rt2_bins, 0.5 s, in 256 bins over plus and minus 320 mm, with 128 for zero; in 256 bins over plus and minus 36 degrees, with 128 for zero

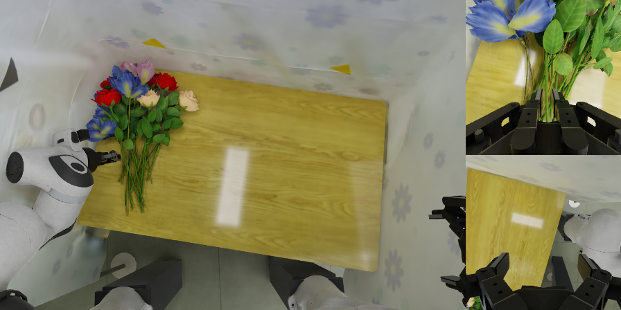R 196 -370 596, 0 0 -100, -100 -2 0, 85. L 467 307 110, 22 -33 -92, 13 -92 36, 13. Camera 250 -54 1112, 20 -1 -98, -6 -100 0

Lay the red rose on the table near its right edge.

0 128 128 128 128 128 128 0 130 125 119 128 127 128 215
